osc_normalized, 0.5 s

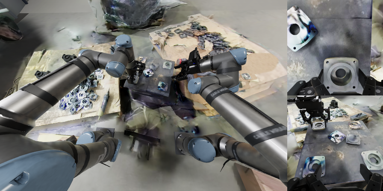R 477 -200 87, 23 70 -67, 95 -31 0, 87. L 460 93 12, -1 -1 -100, -97 22 0, 76. Camera 96 -23 567, 38 5 -93, 5 -100 -3

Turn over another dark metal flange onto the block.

[0.000, 0.000, 0.000, 0.000, 0.000, 0.000, -1.00, -0.003, 0.001, -0.030, 0.000, 0.000, 0.000, -0.21]
